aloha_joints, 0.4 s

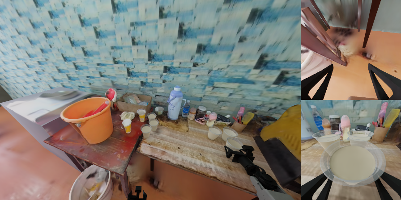R joints 23 -26 -22 106 -31 -14 1, 517 -546 48, 96 -19 -22, -19 -98 0, 88. L joints -26 5 -14 -85 2 8 -18, 376 162 -301, 79 10 -61, 1 -99 -14, 90. Torso joints -391. Base. Camera 148 60 657, 88 0 -48, 0 -100 0
[-0.451, 0.079, -0.237, -1.492, 0.028, 0.138, -0.317, 0.99, 0.394, -0.451, -0.384, 1.846, -0.536, -0.252, 0.013, 0.98, -0.391, 0.000, 0.000, 0.000]

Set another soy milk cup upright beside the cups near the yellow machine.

[-0.451, 0.079, -0.237, -1.492, 0.028, 0.138, -0.317, 0.99, 0.502, -0.412, -0.420, 1.942, -0.537, -0.244, 0.010, 1.00, -0.391, 0.000, 0.000, 0.001]
